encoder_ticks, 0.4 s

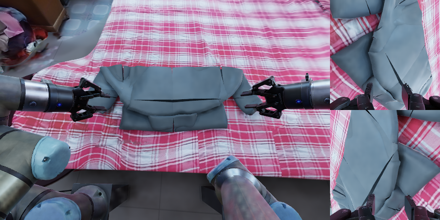R joints 41 -113 130 -87 -54 -182, 371 -285 220, 27 59 -76, -71 -41 -57, 45. L joints 77 -116 143 -146 -119 105, 351 221 226, 31 -57 -76, 72 -38 58, 45. Camera 127 10 695, 39 0 -92, 2 -100 1
2511,760,3522,1055,1436,-26,45,2920,724,3675,388,692,3238,45

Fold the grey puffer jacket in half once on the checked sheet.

done
